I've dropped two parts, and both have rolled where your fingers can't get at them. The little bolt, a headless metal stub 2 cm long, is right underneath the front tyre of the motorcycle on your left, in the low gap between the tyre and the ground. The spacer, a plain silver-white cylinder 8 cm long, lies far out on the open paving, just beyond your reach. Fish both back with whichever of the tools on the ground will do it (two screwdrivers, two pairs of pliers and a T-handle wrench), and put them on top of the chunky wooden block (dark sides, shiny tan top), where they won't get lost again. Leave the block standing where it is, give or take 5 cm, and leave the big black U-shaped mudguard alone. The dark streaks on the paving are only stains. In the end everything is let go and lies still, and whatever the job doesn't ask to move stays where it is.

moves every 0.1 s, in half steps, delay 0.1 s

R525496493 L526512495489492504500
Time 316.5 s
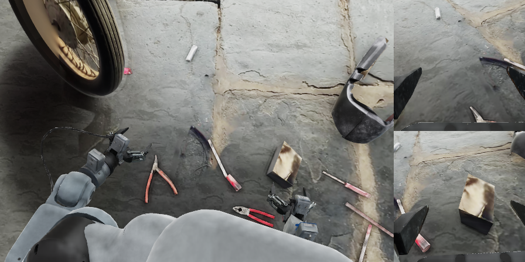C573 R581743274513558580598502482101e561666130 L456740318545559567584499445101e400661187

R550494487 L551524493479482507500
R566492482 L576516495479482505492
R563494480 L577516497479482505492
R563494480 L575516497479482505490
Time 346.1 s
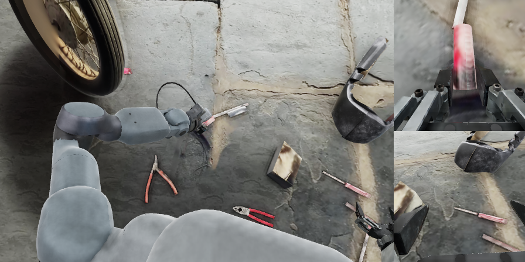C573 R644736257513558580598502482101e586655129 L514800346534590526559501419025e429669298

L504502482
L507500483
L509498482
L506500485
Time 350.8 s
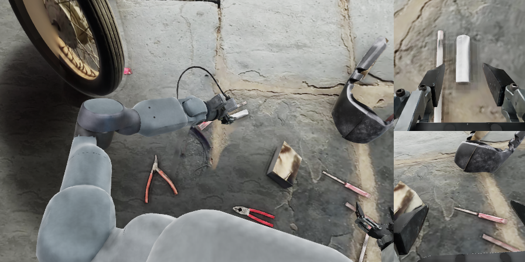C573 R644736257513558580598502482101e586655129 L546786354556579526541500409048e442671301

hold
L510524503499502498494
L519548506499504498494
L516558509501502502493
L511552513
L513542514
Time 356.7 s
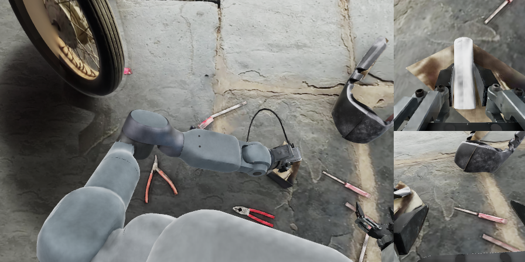C573 R644736257513558580598502482101e586655129 L596771300561578515524500403024e466677297

L497506497
L497506497
L497506497
L497506497
L497504497
L497504497
L497504497
L497504499
L497504499
L497504499500502500518
L497504497500502500518
L497504499501500502515
L501498504500500500505
L503496501
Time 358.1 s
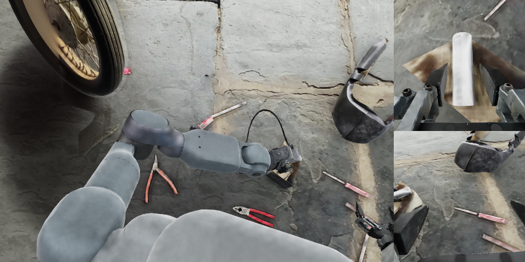C573 R644736257513558580598502482101e586655129 L596772299560579514523500403041e466678297

L501496504
L502496506
L488456502502498499500
L476416498502496499500
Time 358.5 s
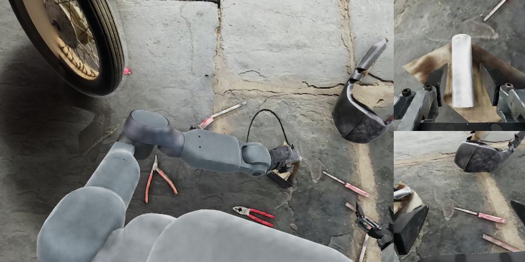C573 R644736257513558580598502482101e586655129 L595771300560579515524500403041e465677297

L478402497501484496507
L483410500501472491507
L479430494499468492511
L478442497500468494508
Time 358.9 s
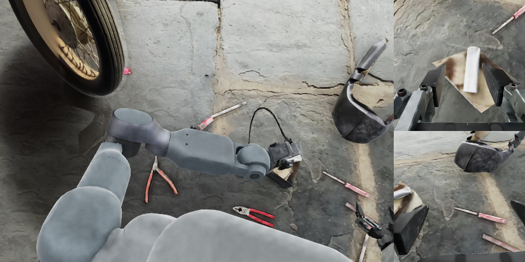C573 R644736257513558580598502482101e586655129 L590754303559577526539501408048e457678297

L482444502502468493511e492516484
L480446505501466491508e499514485
L490468497501482496505
L502490487
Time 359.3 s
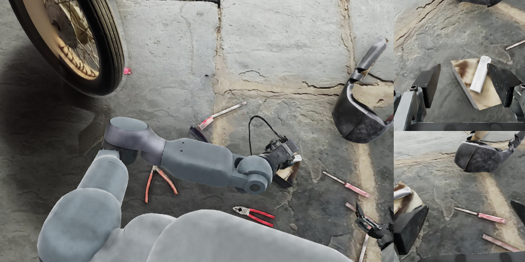C573 R644736257513558580598502482101e586655129 L585743305554574541560501420060e455681293

L502498495
L501500496
L501500496
L501500496
hold
